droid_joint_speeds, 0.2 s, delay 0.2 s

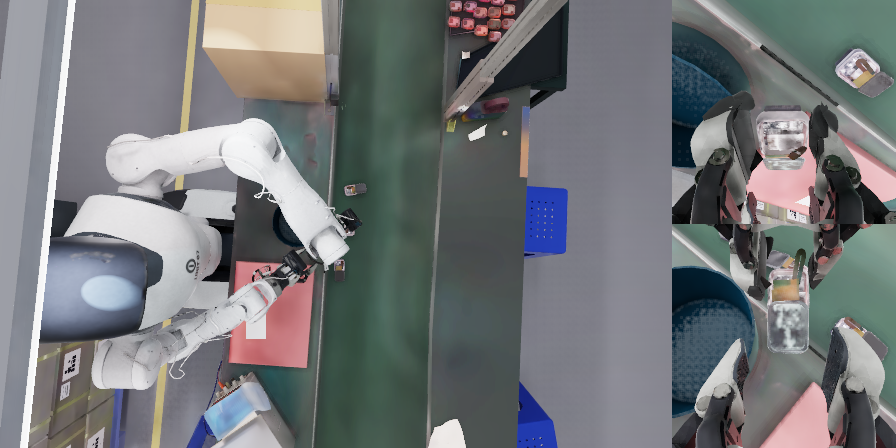R joints -87 -80 61 -123 -81 -8 55, 394 24 134, 64 58 -50, 67 -74 0, 57. L joints -25 -80 41 -76 -124 57 3, 455 77 113, 0 0 -100, 66 -75 0, 37. Camera 480 83 1281, 0 5 -100, 100 7 0

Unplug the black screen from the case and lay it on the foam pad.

[0.09, -0.07, -0.04, 0.18, -0.04, 0.01, -0.06, 0.53, 0.02, 0.05, -0.05, -0.01, 0.04, 0.04, 0.05, 1.00]
